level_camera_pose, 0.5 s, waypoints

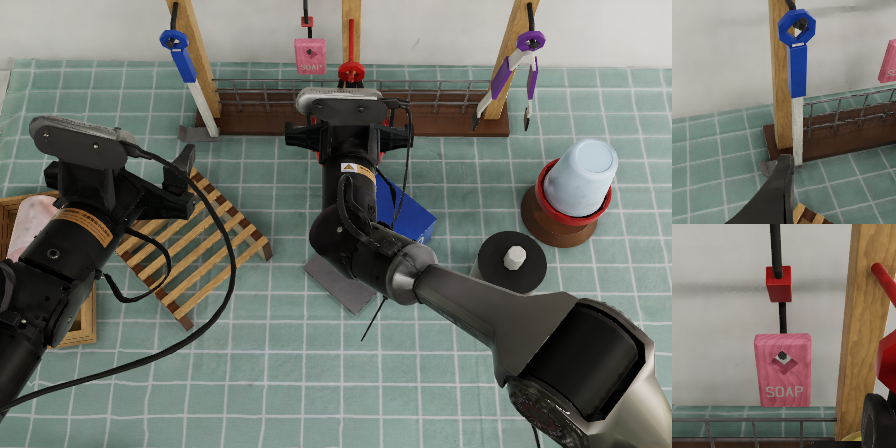R 5 682 482, 2 23 97, 100 2 -3, 13. L -199 610 363, 23 43 87, 97 0 -26, 74. Camera 862, -2 91 41, 100 2 0
R501671370502523597600502497013 L450652341523543587597500474074

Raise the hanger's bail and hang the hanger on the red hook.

R501671370503523597600501497060 L450652341524543587596500473074
